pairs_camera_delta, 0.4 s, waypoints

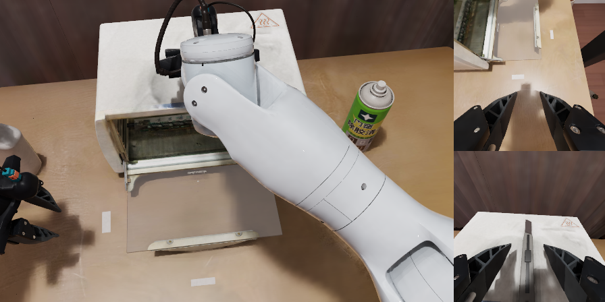R -37 -155 683, -13 -35 93, 99 -14 9, 59. L -287 113 669, 41 43 81, 11 85 -51, 43. Camera 745, 0 -51 -86

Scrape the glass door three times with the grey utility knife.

R: position x=+1 y=+13 z=+21 rotation rx=-0.2 ry=+0.4 rz=-0.2 grip=-5 | L: position x=+0 y=+0 z=+0 rotation rx=+0.6 ry=-0.6 rz=-0.5 grip=+1
